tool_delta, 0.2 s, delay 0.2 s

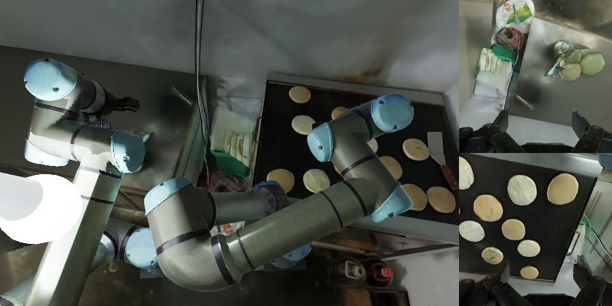R 325 667 432, 1 90 44, -100 0 3, 88. L -337 603 469, -3 89 46, -100 0 -6, 87. Camera 1178, 0 88 47, 100 0 0

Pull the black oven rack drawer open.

R590420541503504505500
